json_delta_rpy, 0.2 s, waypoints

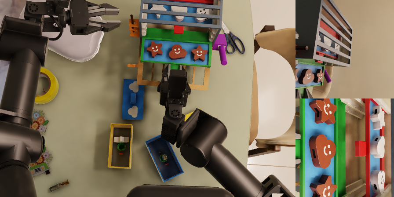R 483 -19 155, 87 -3 -50, -3 -100 0, 28. L 591 162 272, 17 -95 -26, -98 -18 0, 29. Camera 163 45 1168, 22 1 -97, 5 -100 0

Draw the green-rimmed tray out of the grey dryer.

{"right": {"position": {"x": -6.6, "y": 0.5, "z": -2.5}, "rotation": {"roll": 0.1, "pitch": -1.0, "yaw": 0.0}, "grip": 0.00}, "left": {"position": {"x": 0.1, "y": 0.0, "z": 0.1}}}
